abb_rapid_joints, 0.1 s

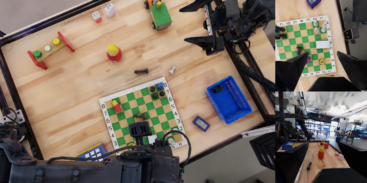R joints -6 15 1 20 8 -6, 50 -213 227, 24 96 14, 96 -26 10, 80. L joints -30 128 112 -61 -3 -15, -239 36 98, -7 -24 -97, -97 25 1, 80. Camera -115 16 704, 10 -5 -99, -42 -91 0
T_ROB_R: MoveAbsJ [-6.0,14.6,1.5,20.4,7.9,-6.2], vmax, fine, tool0;
T_ROB_R: g_MoveTo 79.8;
T_ROB_L: MoveAbsJ [-30.2,127.8,112.0,-60.9,-3.4,-15.4], vmax, fine, tool0;
T_ROB_L: g_MoveTo 79.8;

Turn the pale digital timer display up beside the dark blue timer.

T_ROB_L: MoveAbsJ [-30.3,128.3,113.0,-61.7,-3.4,-15.2], vmax, fine, tool0;
